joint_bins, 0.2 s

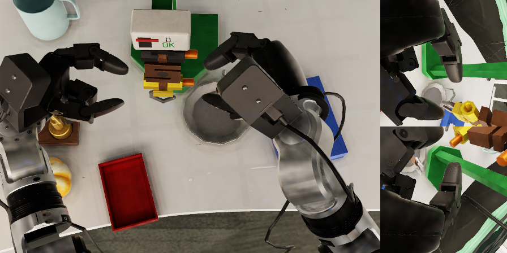R joints -23 -6 23 -31 -35 72 11, 324 -20 218, 26 78 -57, 96 -21 15, 32, tips 2 62 131, 1 104 127, -44 44 62. L joints -33 18 14 36 6 7 -44, 353 102 188, -21 -95 -25, -98 21 2, 38, tips 15 -58 131, 14 -101 134, -33 -36 59. Camera 65 55 777, 34 -6 -94, -18 -98 0

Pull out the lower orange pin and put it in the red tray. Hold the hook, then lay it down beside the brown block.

128 128 128 128 128 128 128 78 128 128 128 128 128 128 128 128 128 132 123 126 117 130 134 133 113 128 128 128 128 128 128 128 128 128
